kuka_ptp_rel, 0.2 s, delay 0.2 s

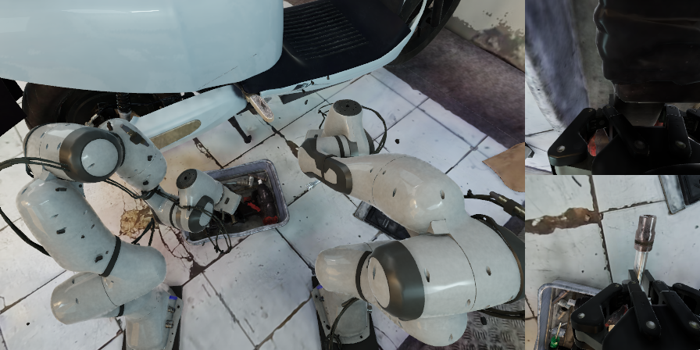R joints 2 -31 2 -163 1 132 -113, 338 -282 192, 0 -1 -100, -91 -42 0, 16. L joints -158 -27 126 -163 -2 194 55, 299 3 25, 6 -43 -90, 98 17 -2, 57. Camera -180 -39 1113, 51 -3 -86, -7 -100 0

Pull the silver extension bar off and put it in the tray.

R: GRIP(0.3)
L: PTP_REL {A1 -0.59, A2 -0.30, A3 0.60, A4 0.10, A5 -0.02, A6 0.34, A7 0.11}
L: GRIP(16.4)
